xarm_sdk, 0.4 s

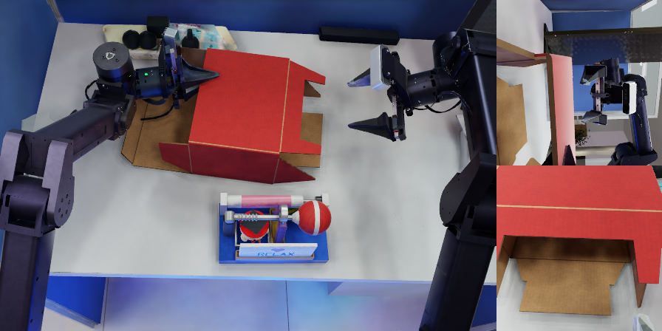R 476 -237 145, 7 84 -54, 100 -9 -1, 87. L 547 27 123, 17 -99 2, -1 2 100, 2. Camera 6 4 868, 43 -5 -90, -1 -100 5
right.set_servo_cartesian([476.2, -237.1, 144.7, -179.1, -57.0, 84.1])
right.set_gripper_position(839)
left.set_servo_cartesian([547.2, 27.2, 122.9, 89.0, -0.4, 9.8])
left.set_gripper_position(24)

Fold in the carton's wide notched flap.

right.set_servo_cartesian([476.2, -237.1, 144.5, -179.2, -57.0, 84.2])
right.set_gripper_position(848)
left.set_servo_cartesian([544.6, 29.3, 109.9, 89.9, -0.1, 11.8])
left.set_gripper_position(0)
